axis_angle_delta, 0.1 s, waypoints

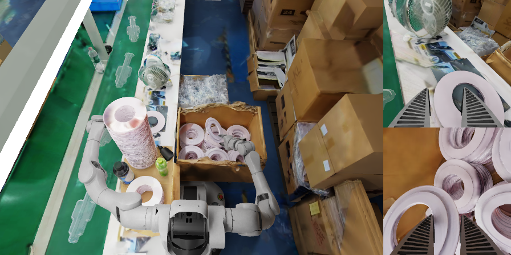R 617 -210 -56, 56 34 -75, -74 -19 -64, 51. L 718 380 91, 63 -44 -64, -45 -88 15, 64. Camera -122 -3 1321, 52 0 -86, 2 -100 1

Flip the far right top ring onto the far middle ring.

right position: -0.7 12.1 7.3; rotation: 0.97 -0.23 0.07 22.1; gripper: 4.1
left position: 0.0 0.0 0.0; rotation: -0.18 0.46 0.87 0.3; gripper: 6.6
